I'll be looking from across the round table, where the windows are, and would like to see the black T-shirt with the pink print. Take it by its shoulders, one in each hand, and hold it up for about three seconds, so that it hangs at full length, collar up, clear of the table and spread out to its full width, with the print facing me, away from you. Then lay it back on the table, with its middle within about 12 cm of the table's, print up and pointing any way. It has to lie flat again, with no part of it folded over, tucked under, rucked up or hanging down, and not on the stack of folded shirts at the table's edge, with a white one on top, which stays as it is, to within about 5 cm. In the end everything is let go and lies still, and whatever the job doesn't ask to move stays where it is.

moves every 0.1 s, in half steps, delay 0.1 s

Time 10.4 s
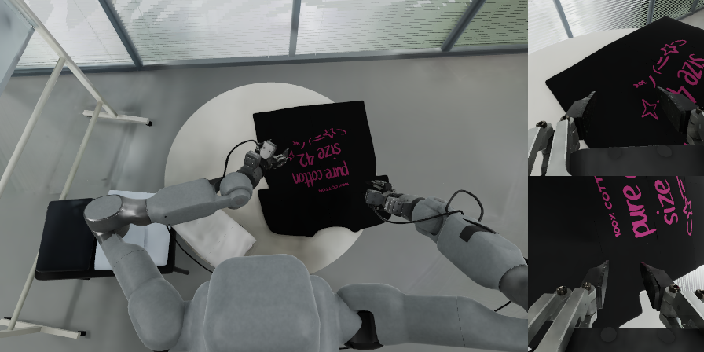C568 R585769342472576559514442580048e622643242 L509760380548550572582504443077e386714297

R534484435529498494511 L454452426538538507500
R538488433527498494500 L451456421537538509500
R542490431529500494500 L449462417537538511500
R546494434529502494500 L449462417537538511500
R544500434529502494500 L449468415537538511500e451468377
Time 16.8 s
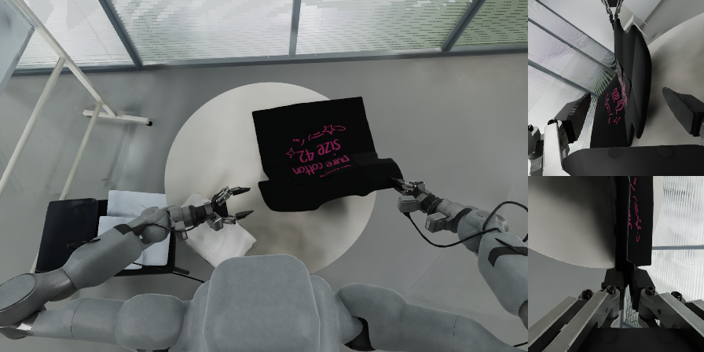C568 R597745343462562569493423564010e614634229 L491748327593521531504576436081e359697248

L555520493497512510500
L557514495498512504500
L554512507
L553506513500500496500
L545496516501500490476e515534537
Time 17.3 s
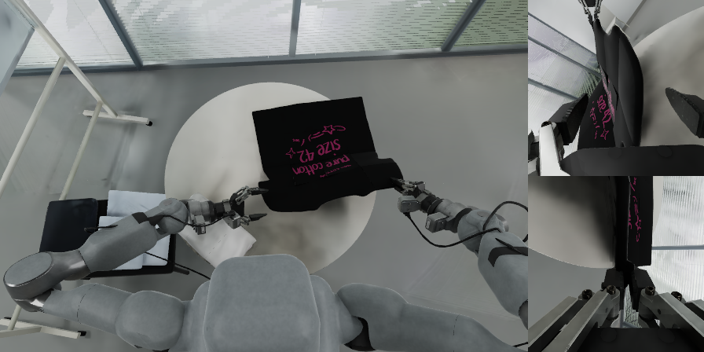C568 R597745343462562569493423564010e614634229 L503752327594526524496576435085e361702260

L533494515501502488476
L512482521501500486465
L500476522501500486478
L492478521501498488471
L492480517501498488480
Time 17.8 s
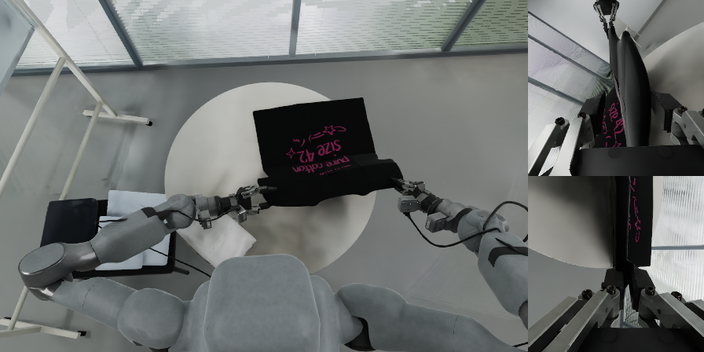C568 R597745343462562569493423564010e614634229 L507747331596515524504577436044e364707266

L495490508499500494460
L500498504498500498469
L502498502500500500482
L502498502500500500491
L502500500500500500491
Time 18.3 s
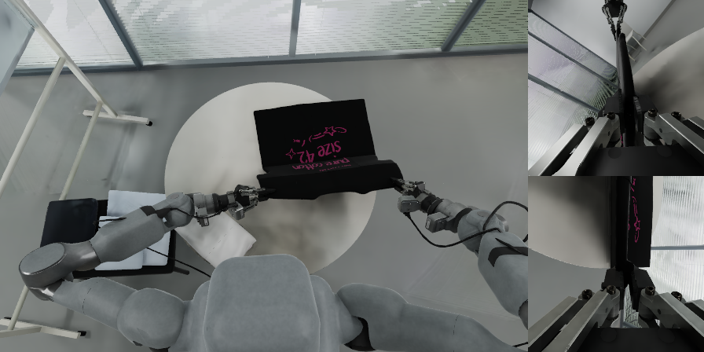C568 R597745343462562569493423564010e614634229 L506746333596512524507577436009e364707266

L502500500500500498491
hold
hold
hold
hold
R492488505496500500492 L492488505498500500491
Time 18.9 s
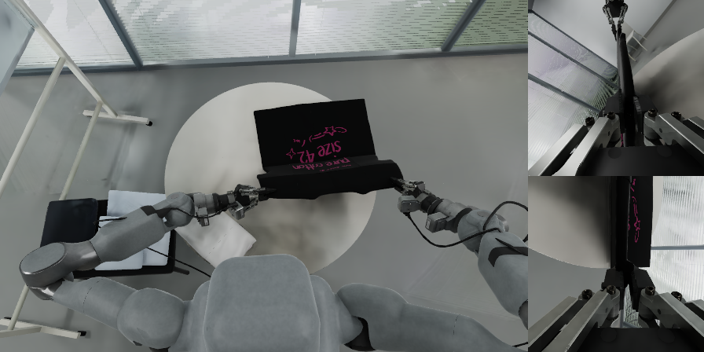C568 R597745343462562569493423564010e613632230 L507746333596511524507577436009e364707265

R483474513 L481474514496500500491
R468454523494500497492 L466450527494500499491
R459444529492500499492 L457438536494500499491
R446422541490498497492e466468501 L443416549492500499491
R438410547488498497492e464468503 L435404557490500499491
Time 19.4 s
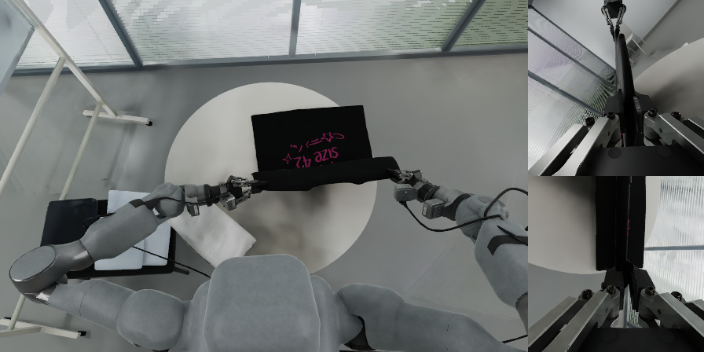C568 R589734349464567564494430571010e606626232 L498734339597513521506570429009e362702263

R433396554490498497492 L432394562492498499491e493482483
R435398553488500497492 L432398560492498499491e497490492
R437398551488498495492e462470523 L432396560492500497491
R437398551490498495492e472478524 L434396561490500499491
R439392551492500497492 L436392561490498499491
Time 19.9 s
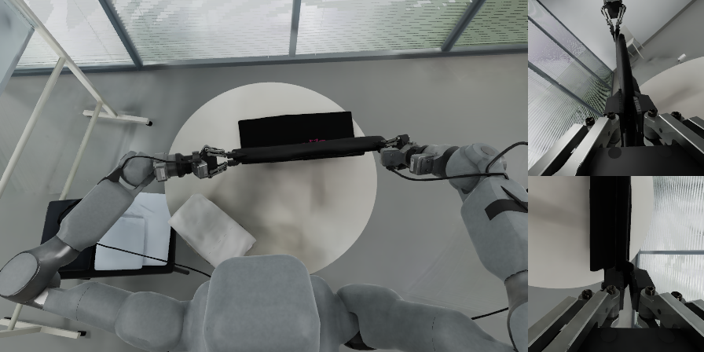C568 R573708361465575556493439579010e595617237 L482709352597514518506561421009e362697262

R443392549490500497492 L439388559492498499491
R448390548490500497492 L443388555492500499491
R452386548492500497492 L445384551492500499491e514494543
R458378544494500499492e480490540 L452378546494500497491e516494546
R462374539496500500492e486496541 L458372541494498495491
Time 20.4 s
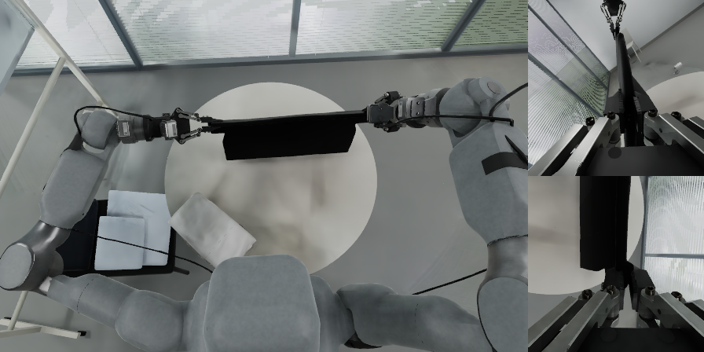C568 R561684369467581548493447585010e585612245 L470685363597516516505554416009e364693270

R475382532498500500492 L469380531496498498491
R484392523 L478390522498500498491
R492410517500502500492 L487410513
R495424514 L491422509
R499444510 L493442505500498500491
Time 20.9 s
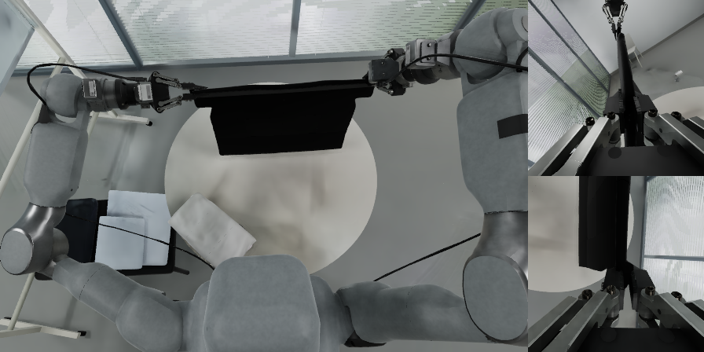C568 R556659374467583545493451587010e581610252 L465660368598515515505550414009e368688279

R499456506 L496454504
R502478504 L496476502e505498510
R502490504e507504507 L498490502
Re510504505
hold
